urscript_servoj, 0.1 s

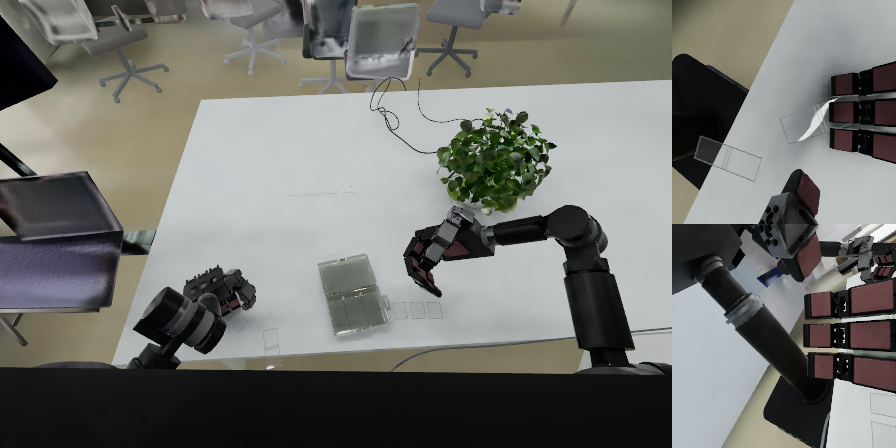R joints 124 -81 -90 -66 51 86 15, 439 -173 258, -6 99 13, -25 11 -96, 30, tips -24 93 159, -36 120 149, -40 142 127, -37 163 103. L joints 73 84 121 85 32 -73 114, 437 299 48, 56 -57 -60, 1 -72 69, 62, tips -25 -97 158, -19 -158 170, -24 -178 144, -25 -201 120. Torso joints 13. Base. Camera 110 -2 933, 57 3 -82, 1 -100 -2
servoj([2.1634, -1.4099, -1.5659, -1.1605, 0.8874, 1.4940, 0.2612]) # right
rq_move(189) # right
set_thumb([-0.024, 0.093, 0.159]) # right
set_index([-0.036, 0.120, 0.149]) # right
set_middle([-0.040, 0.142, 0.127]) # right
set_ring([-0.037, 0.163, 0.103]) # right
servoj([1.2660, 1.4634, 2.1037, 1.4868, 0.5649, -1.2775, 1.9857]) # left
rq_move(125) # left
set_thumb([-0.025, -0.097, 0.158]) # left
set_index([-0.019, -0.158, 0.170]) # left
set_middle([-0.024, -0.178, 0.144]) # left
set_ring([-0.025, -0.201, 0.120]) # left
set_torso([0.013])
set_base([0.000, 0.000, 0.0000])

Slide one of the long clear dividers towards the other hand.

rq_move(190) # right
set_ring([-0.037, 0.162, 0.102]) # right
servoj([1.2940, 1.4107, 2.1084, 1.5375, 0.5157, -1.2385, 2.0203]) # left
rq_move(127) # left
set_thumb([-0.025, -0.097, 0.159]) # left
set_index([-0.020, -0.159, 0.171]) # left
set_ring([-0.026, -0.201, 0.120]) # left
set_base([0.000, 0.000, 0.0001])
